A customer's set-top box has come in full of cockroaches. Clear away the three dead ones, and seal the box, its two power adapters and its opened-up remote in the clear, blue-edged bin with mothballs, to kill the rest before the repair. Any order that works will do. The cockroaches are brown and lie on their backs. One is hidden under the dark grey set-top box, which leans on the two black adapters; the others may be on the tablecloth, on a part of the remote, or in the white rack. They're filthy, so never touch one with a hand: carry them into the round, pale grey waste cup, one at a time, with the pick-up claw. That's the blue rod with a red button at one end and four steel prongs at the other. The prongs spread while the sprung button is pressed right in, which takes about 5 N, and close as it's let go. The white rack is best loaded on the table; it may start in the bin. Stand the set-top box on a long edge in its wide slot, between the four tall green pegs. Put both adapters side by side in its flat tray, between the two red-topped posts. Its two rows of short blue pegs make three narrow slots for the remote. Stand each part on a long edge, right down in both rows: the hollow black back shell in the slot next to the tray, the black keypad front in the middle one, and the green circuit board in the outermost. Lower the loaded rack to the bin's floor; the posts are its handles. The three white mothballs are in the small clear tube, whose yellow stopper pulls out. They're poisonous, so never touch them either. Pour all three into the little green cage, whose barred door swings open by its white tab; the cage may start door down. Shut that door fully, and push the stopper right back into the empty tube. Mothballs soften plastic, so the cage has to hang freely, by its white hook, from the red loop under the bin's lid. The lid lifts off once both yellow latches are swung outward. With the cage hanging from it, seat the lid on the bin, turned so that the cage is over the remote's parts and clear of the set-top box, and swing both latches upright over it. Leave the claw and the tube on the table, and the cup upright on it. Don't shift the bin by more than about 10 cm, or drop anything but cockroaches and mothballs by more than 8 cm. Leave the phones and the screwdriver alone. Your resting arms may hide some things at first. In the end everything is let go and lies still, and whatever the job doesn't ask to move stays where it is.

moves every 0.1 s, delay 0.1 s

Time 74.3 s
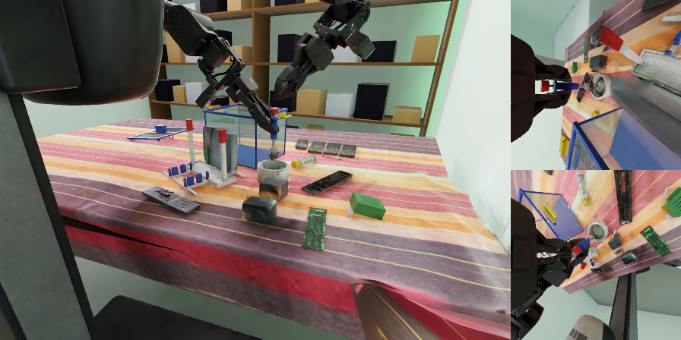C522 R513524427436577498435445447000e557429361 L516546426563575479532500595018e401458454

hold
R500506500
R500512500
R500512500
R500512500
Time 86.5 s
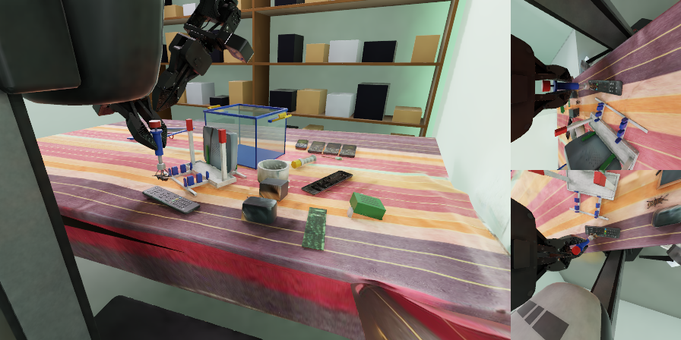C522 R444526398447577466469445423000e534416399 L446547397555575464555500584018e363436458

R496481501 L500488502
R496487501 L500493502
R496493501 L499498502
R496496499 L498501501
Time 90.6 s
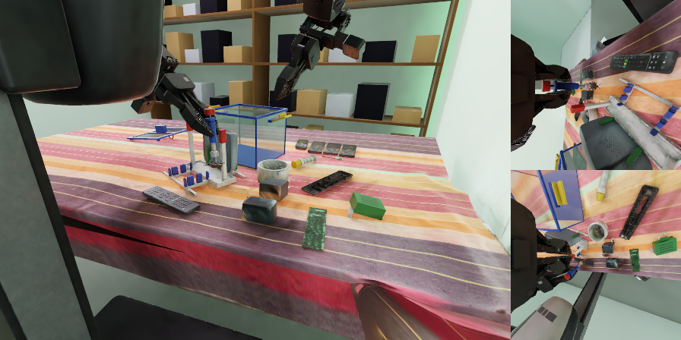C522 R513524427446577466470444422000e543415387 L480541406566569471537503593018e378441459

L509496498
L502499499
L501499499
L501499499
L501499498
L501499498
L501499499
L501499499
L501499499
L501499499
L501499499
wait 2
L506501503501499500490e504502500
L519506514504496501490e511509499
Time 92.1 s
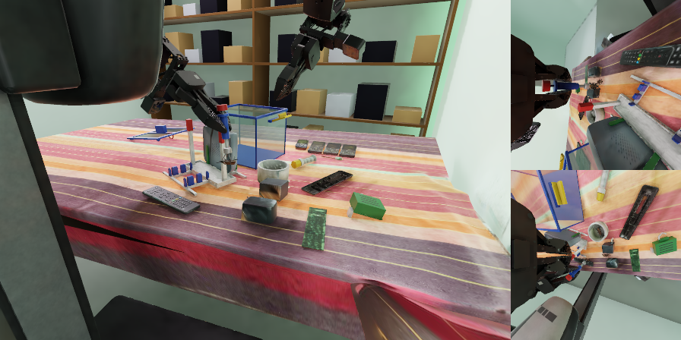C522 R513524427446577466470444422000e543415387 L485540406569567471536504593018e382444459

L537511527506492502490e520519498
L551510534506489502490e527527495
L557506535504487503490e530531493
L555502531502486503490e530532490
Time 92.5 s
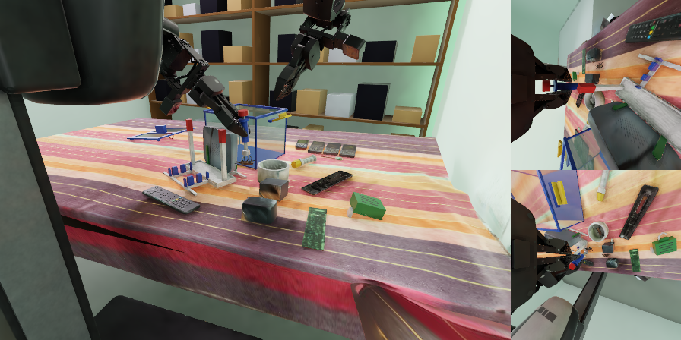C522 R513524427446577466470444422000e543415387 L499545417568572484525498597018e389451458

L548499525499486503490e527530488
L535499516497488503490e521525489
L522498509497492502490e513516492
L510498503498497500490e506507497
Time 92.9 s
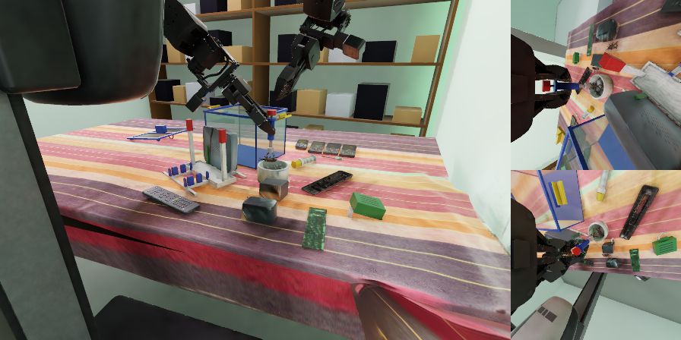C522 R513524427446577466470444422000e543415387 L515546427566575496508499600018e399461455

L503499501
hold
hold
hold
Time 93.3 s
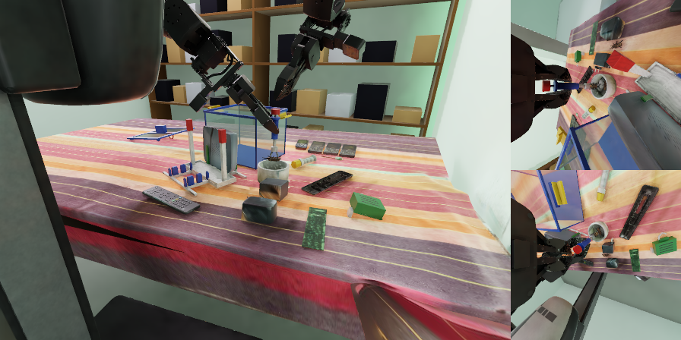C522 R513524427446577466470444422000e543415387 L516545427566575496506500600018e400463454

R500506500
R500512500
R500512500
R500512501
R500513502
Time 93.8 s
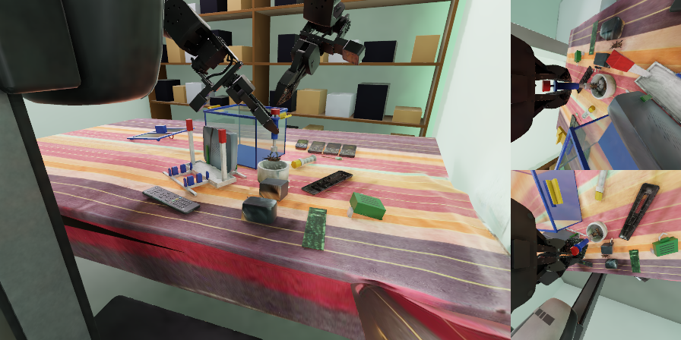C522 R513528427446577466470444422000e543417388 L516545427566575496506500600018e400463454

R500513501
R500509501
R501506501 L501497500
R501504501 L501497500
